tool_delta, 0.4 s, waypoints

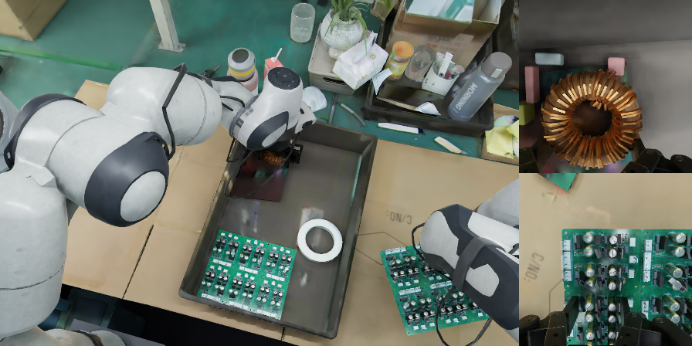R 397 817 219, 0 100 0, 19 0 -98, 48. L 42 953 533, -1 100 1, 95 1 -31, 80. Camera 974, 0 89 46, 100 0 0

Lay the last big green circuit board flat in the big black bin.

R500500500500500500460 L501501507500500500460
